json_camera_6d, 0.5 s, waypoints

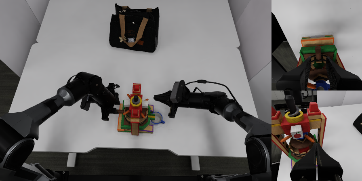R 85 29 733, -87 -4 49, 28 -86 43, 0. L -81 71 758, 30 43 85, 14 -90 41, 33. Camera 848, 0 -45 -90
{"right": {"position": [0.085, 0.029, 0.733], "rotation": [-0.402, -0.508, -0.762, 0.277, -0.860, 0.428], "gripper": 0.000}, "left": {"position": [-0.081, 0.071, 0.758], "rotation": [-0.943, 0.002, 0.332, 0.143, -0.901, 0.409], "gripper": 0.033}}

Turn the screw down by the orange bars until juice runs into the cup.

{"right": {"position": [0.086, 0.029, 0.733], "rotation": [-0.403, -0.507, -0.762, 0.278, -0.861, 0.427], "gripper": 0.000}, "left": {"position": [-0.088, 0.070, 0.741], "rotation": [-0.835, -0.350, 0.423, 0.436, -0.892, 0.122], "gripper": 0.026}}
